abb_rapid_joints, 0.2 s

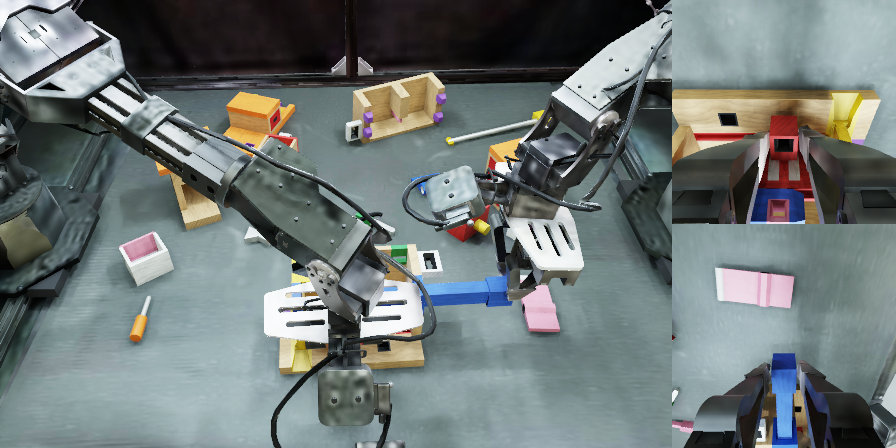R joints 26 -3 31 -4 52 26, -144 -165 90, -1 14 -99, -100 -6 1, 21. L joints -28 39 -19 13 79 54, -181 18 42, 26 1 -97, -6 100 0, 20. Camera -562 8 586, 72 3 -70, 1 -100 -3
T_ROB_R: MoveAbsJ [26.3,-2.7,31.4,-3.8,52.3,26.2], vmax, fine, tool0;
T_ROB_R: g_MoveTo 21.4;
T_ROB_L: MoveAbsJ [-27.9,38.9,-19.3,12.5,78.6,54.4], vmax, fine, tool0;
T_ROB_L: g_MoveTo 19.7;

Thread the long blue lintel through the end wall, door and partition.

T_ROB_R: MoveAbsJ [26.0,-2.2,30.2,-3.8,52.5,25.6], vmax, fine, tool0;
T_ROB_R: g_MoveTo 0.0;
T_ROB_L: g_MoveTo 0.0;
